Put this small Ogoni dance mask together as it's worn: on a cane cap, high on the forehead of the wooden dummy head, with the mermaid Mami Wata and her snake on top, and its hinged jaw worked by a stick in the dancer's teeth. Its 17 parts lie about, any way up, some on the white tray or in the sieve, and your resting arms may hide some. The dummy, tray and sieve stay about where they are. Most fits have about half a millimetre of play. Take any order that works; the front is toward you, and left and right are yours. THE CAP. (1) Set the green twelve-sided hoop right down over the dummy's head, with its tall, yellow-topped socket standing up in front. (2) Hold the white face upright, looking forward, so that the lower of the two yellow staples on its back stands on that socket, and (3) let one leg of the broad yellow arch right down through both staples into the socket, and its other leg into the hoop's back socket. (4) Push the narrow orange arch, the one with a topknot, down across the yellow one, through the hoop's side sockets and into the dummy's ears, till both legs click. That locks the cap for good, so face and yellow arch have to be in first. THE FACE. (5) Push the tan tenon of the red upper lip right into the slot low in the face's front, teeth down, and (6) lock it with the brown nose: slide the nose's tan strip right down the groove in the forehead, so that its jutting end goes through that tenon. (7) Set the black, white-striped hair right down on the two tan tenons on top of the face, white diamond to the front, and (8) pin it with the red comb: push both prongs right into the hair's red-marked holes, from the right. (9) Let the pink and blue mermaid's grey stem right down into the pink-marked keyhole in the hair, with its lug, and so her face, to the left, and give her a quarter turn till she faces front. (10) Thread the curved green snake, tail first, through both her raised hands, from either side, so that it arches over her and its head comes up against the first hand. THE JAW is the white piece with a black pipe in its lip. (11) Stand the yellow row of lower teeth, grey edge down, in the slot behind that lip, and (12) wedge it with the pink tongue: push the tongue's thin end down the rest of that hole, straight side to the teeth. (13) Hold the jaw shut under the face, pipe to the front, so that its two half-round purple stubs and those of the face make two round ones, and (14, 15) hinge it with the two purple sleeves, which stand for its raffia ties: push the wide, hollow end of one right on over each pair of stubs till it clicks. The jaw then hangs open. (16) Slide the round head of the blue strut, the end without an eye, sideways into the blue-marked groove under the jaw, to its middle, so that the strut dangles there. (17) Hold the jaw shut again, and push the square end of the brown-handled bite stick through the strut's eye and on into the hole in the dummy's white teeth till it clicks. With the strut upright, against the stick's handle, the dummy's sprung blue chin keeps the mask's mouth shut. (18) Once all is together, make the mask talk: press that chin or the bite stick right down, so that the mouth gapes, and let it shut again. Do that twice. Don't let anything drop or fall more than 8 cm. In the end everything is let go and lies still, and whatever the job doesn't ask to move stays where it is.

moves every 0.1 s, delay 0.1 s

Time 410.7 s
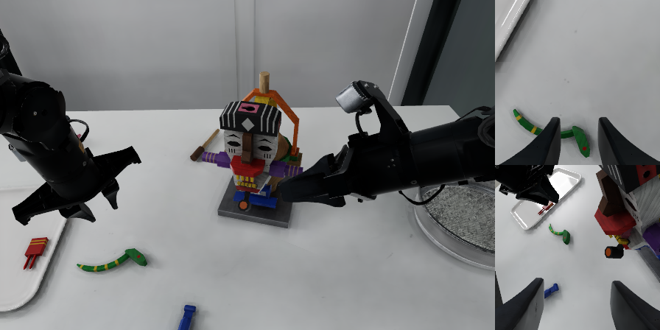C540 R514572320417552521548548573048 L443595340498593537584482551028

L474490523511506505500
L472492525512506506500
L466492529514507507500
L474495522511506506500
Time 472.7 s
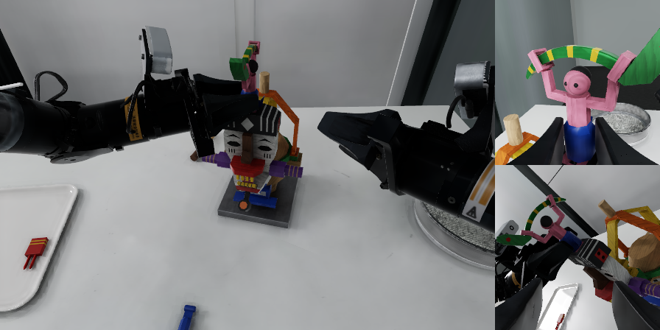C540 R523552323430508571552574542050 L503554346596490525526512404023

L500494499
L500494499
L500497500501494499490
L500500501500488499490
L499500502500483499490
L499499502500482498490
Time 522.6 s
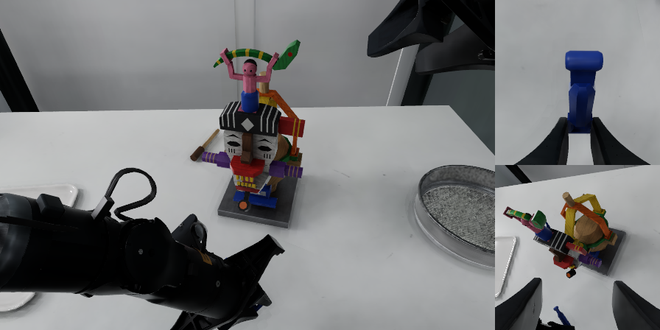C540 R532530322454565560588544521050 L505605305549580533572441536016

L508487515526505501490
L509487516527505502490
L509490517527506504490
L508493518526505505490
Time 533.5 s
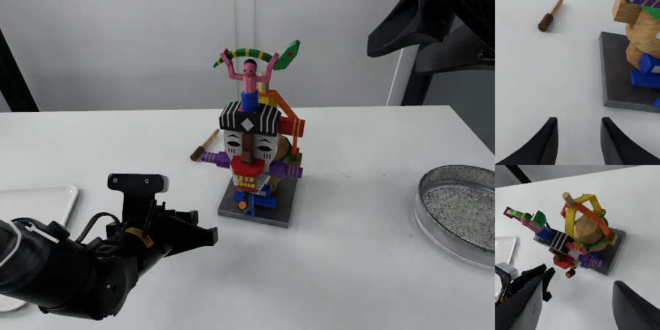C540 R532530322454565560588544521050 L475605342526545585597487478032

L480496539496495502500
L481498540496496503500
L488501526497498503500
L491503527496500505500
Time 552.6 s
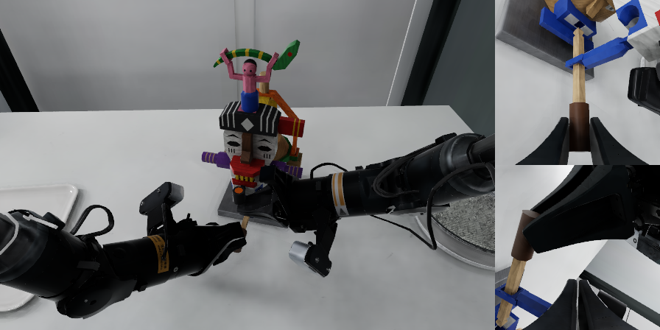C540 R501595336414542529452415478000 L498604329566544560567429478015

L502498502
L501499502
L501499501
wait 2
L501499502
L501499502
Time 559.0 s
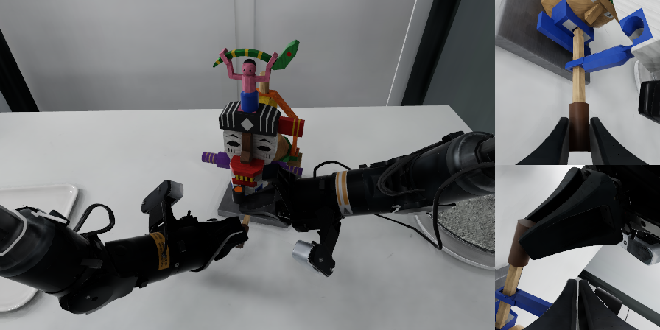C540 R502594336414542529452415478000 L498603330568542560564426479015

R501503500
R501503500
R501503500
R501503500
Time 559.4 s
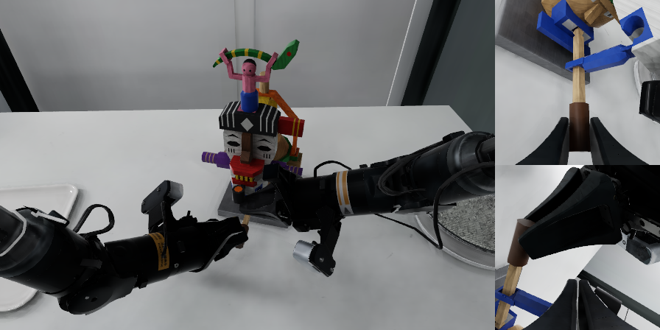C540 R502594335413541529452415478000 L498603330568541560563426479015

R501503500
R501502500
R501503500
R501503500
R501502500
R501502500
R501502500
R501502500
R500502500
R500502500
R500502500
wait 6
L500500500
L500499501500500499490
L501500502
L501499502
L501499503
L501500504
L501500504
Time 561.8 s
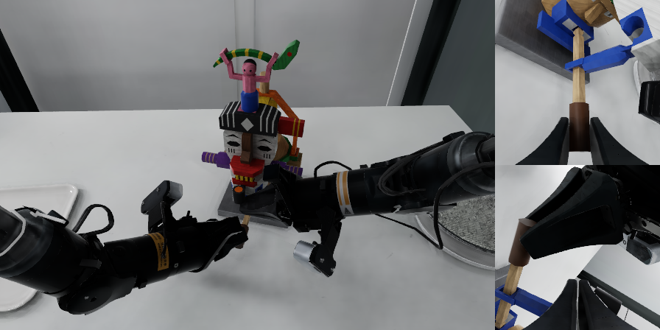C540 R502594335414541529452415478000 L498603330568541560563425479015

L501499505
L502499506
L502499506
L502500507
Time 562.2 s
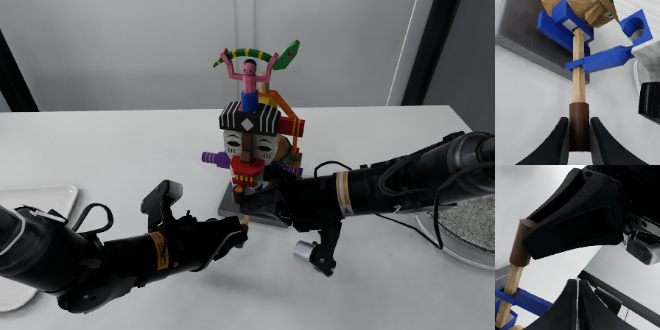C540 R502594335414542529452415478000 L498603330569542560563425480015

L502500507
L502500507
L502499507
L502499507
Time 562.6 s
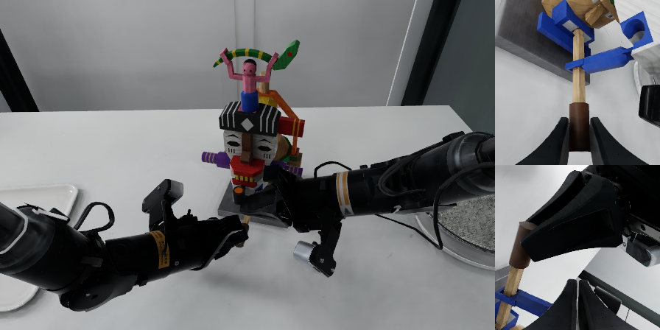C540 R502594335414542529452415478000 L498603331569542560563425479015

L502499507
L502499507
L502499507
L502499507
L502499506
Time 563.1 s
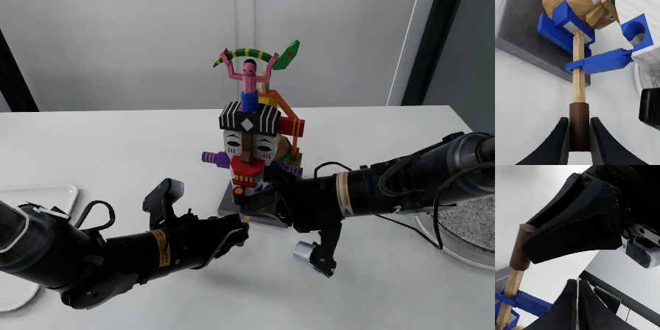C540 R502595335414542529451415478000 L498603332569542560563425480015

L501499504
L501499503
R500498500 L501499502
R500498500
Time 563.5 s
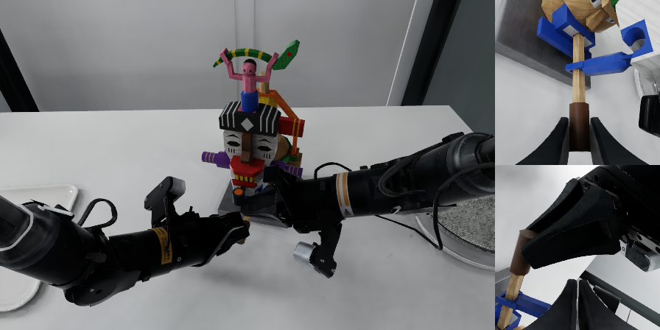C540 R502595335414542529451415479000 L499603332569541560563425479015

R499498500
R499498500
R499498500
R499498500
R499498500
R500498500
R500498500
hold
R499498500
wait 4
L500499498
L499499497
L499500496
L498500495
L498500493
L497500492
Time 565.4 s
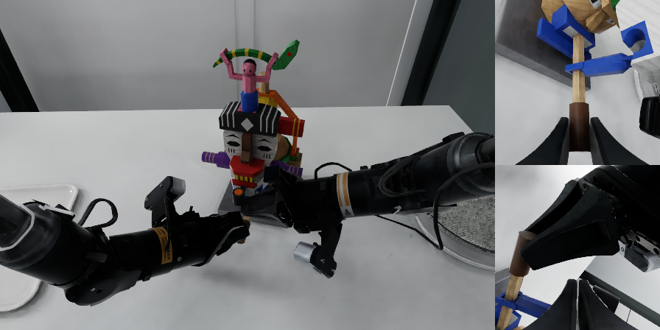C540 R502595335414542529451415479000 L499603332569541560563425479015

L497500492
L496501491
L496501491
L496500490
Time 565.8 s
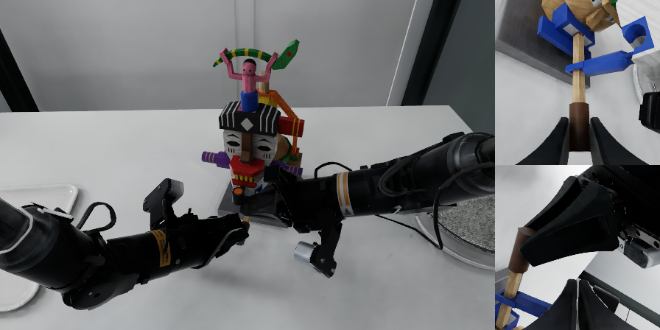C540 R502594335414542528452415478000 L498603332569540560562425479015

L496500490
L496501490
R501502501 L497501491
R502503500 L497501493
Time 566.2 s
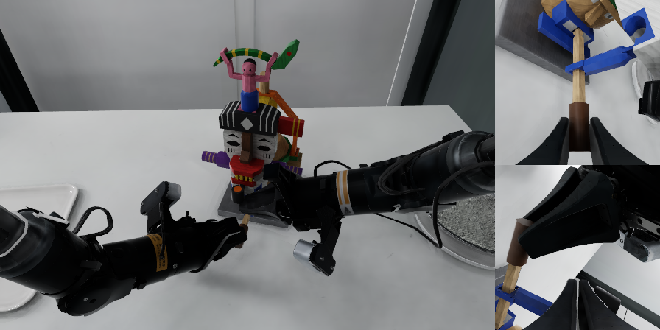C540 R502594336413541528453415478000 L498603330569540560562425479015

R502503500 L497501494
R502503500 L498502494
R502503500 L498502494
R501503500 L498502495
R501503500 L498502496
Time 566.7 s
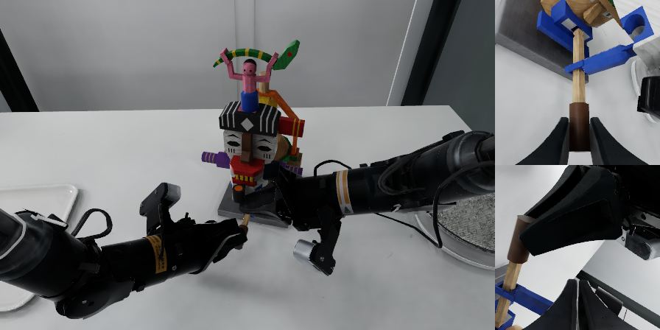C540 R502594336413541528453415477000 L498603329569540561562425479015

R501503499 L498502497
R501502499 L499502498
R501502499 L499502499
hold
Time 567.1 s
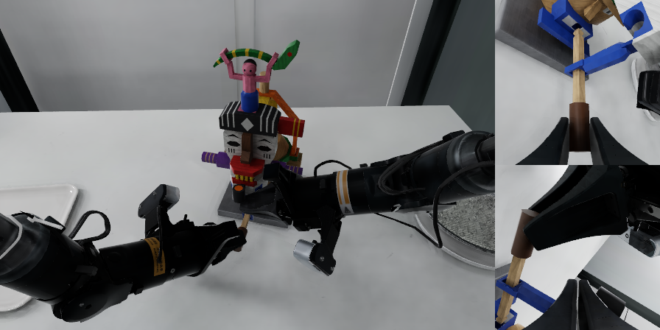C540 R502594336414541529452415478000 L498603329569540560562425479015

hold
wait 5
L501500500
L503500499
L504500499500499499490
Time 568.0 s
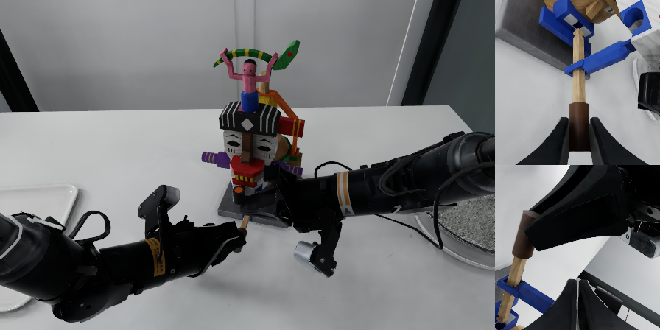C540 R502594335414542529452415478000 L498603328569541560563425479015

L504500499
L504500499
L503500499
L501500500
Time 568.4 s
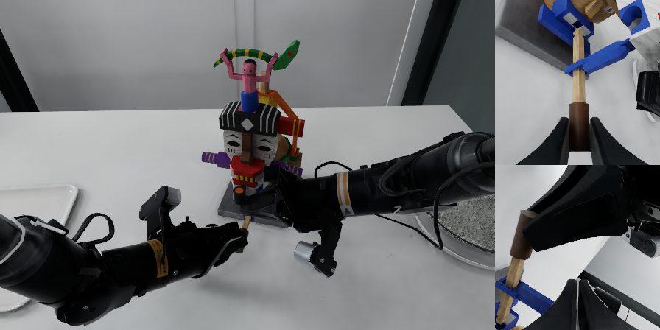C540 R502594335414542528452415478000 L498603328568541561563425480015

L499499501
L499499502
L499500502
L499499502
L499499502
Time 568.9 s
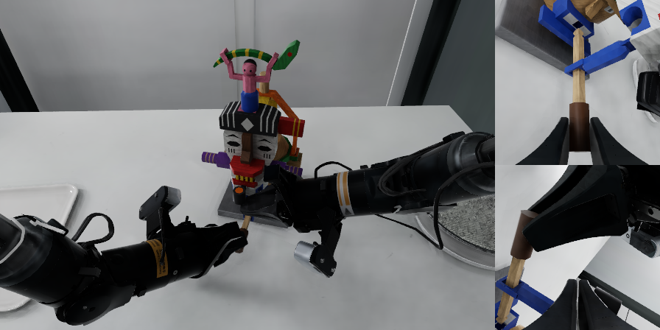C540 R502594335414542529452415478000 L498603328568541561563425480015

L500499502
L500499502
L500499502
L500499502
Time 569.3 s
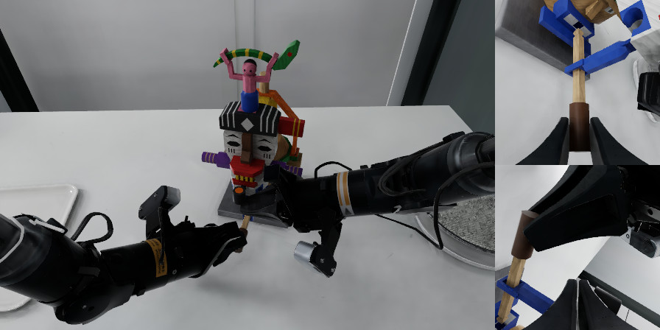C540 R502594335414542529452415478000 L498603328568541561563425480015

hold
hold
L501499501
hold
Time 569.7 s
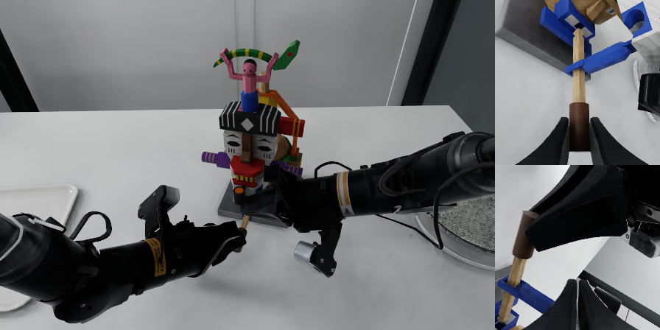C540 R502594335414542529452415478000 L497603329568541561563425480015

hold
hold
hold
hold
